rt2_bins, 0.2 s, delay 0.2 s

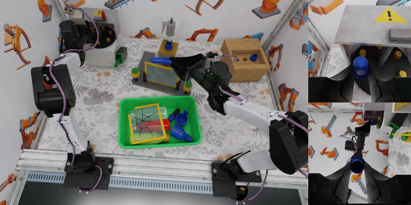R 361 -21 283, 76 65 -1, -1 0 -100, 25. L 593 388 207, 99 2 -15, 2 -100 1, 22. Camera -131 35 850, 47 1 -88, 5 -100 1

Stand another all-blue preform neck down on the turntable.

0 128 128 129 129 128 128 222 128 128 128 128 128 128 221
